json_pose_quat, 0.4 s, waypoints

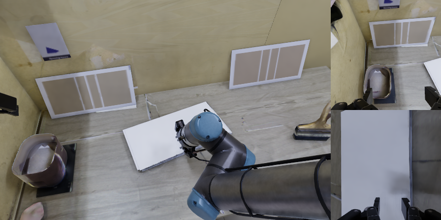R 440 -123 75, 44 9 -89, -88 -18 -45, 40. L 379 327 429, 48 -3 -87, -4 -100 1, 88. Camera 3 6 787, 65 -11 -75, -20 -98 -3
{"right": {"position": [0.440, -0.123, 0.075], "rotation": [0.178, -0.753, 0.616, -0.147], "gripper": 0.040}, "left": {"position": [0.379, 0.327, 0.429], "rotation": [0.011, 0.968, -0.019, 0.251], "gripper": 0.088}}

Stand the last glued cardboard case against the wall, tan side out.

{"right": {"position": [0.408, -0.155, 0.062], "rotation": [0.179, -0.756, 0.612, -0.146]}}
